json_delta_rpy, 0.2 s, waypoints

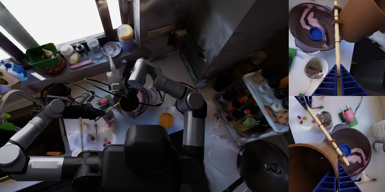R 381 75 300, -4 32 -95, 99 10 -1, 5. L 293 209 248, 15 -76 -63, -66 -55 50, 9. Camera 31 -7 1263, 34 -1 -94, 0 -100 2

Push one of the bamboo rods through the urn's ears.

{"right": {"position": {"x": 0.0, "y": -0.2, "z": -0.1}, "rotation": {"roll": -0.1, "pitch": 0.0, "yaw": 0.0}, "grip": 0.00}, "left": {"position": {"x": 20.2, "y": -24.2, "z": -0.7}, "rotation": {"roll": 0.3, "pitch": 0.2, "yaw": 0.0}, "grip": 0.00}}
